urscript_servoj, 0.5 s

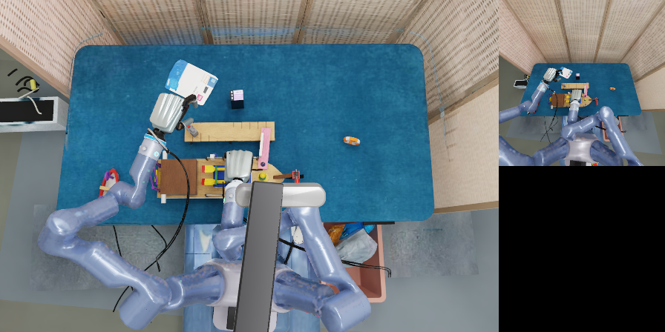R joints 102 -112 59 -93 22 119 -93, 354 68 230, -8 22 -97, 99 15 -5, 28, tips -34 82 131, -32 133 132, -28 83 92, -42 84 79, -72 98 93. L joints -49 -59 -20 -104 58 55 8, 501 197 331, 19 -65 -74, 87 -23 43, 30, tips 17 80 124, 15 133 126, 15 85 84, 29 85 71, 58 99 87. Camera 167 9 1422, 17 1 -99, 6 -100 0
servoj([1.7818, -1.9484, 1.0267, -1.6249, 0.3777, 2.0697, -1.6196]) # right
rq_move(175) # right
set_thumb([-0.034, 0.082, 0.131]) # right
set_index([-0.032, 0.133, 0.132]) # right
set_middle([-0.028, 0.083, 0.092]) # right
set_ring([-0.042, 0.084, 0.079]) # right
set_little([-0.072, 0.098, 0.093]) # right
servoj([-0.8490, -1.0301, -0.3451, -1.8192, 1.0042, 0.9678, 0.1320]) # left
rq_move(171) # left
set_thumb([0.017, 0.080, 0.124]) # left
set_index([0.015, 0.133, 0.126]) # left
set_middle([0.015, 0.085, 0.084]) # left
set_ring([0.029, 0.085, 0.071]) # left
set_little([0.058, 0.099, 0.087]) # left

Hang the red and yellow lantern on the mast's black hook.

servoj([1.8681, -1.9386, 1.0675, -1.5327, 0.4174, 2.0458, -1.6456]) # right
rq_move(255) # right
set_little([-0.072, 0.097, 0.093]) # right
rq_move(161) # left
set_index([0.014, 0.133, 0.126]) # left
